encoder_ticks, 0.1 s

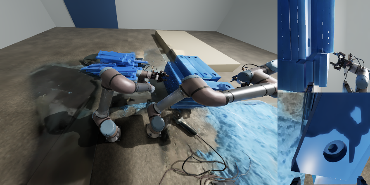R joints 3 -56 45 -101 -74 -1, 247 -1008 388, 29 -34 -89, 95 18 24, 87. L joints 40 -60 97 -211 -142 95, 398 -369 377, -20 -98 -7, -1 -7 100, 48. Camera -203 5 893, 63 -9 -77, -9 -99 4
2079,1410,2564,904,1208,2031,87,2508,1363,3155,-348,437,3131,48

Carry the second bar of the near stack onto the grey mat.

2021,1389,2597,949,1340,1989,87,2493,1389,3128,-365,430,3119,48
